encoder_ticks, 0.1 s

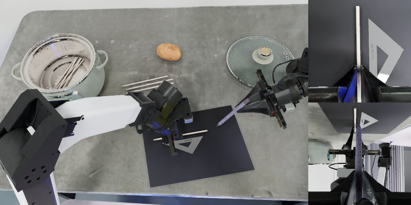R joints -2 117 86 -87 -61 58, 316 -159 138, -21 88 -42, -97 -23 1, 9. L joints -42 111 66 -25 12 33, 285 -1 15, 9 -40 -91, -97 -23 1, 7. Camera -3 6 720, 49 9 -87, 7 -100 -7
2029,3376,3025,1062,1358,2704,9,1569,3306,2796,1767,2182,2424,7

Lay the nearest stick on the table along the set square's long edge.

2029,3376,3025,1062,1358,2704,0,1572,3306,2797,1769,2188,2431,19
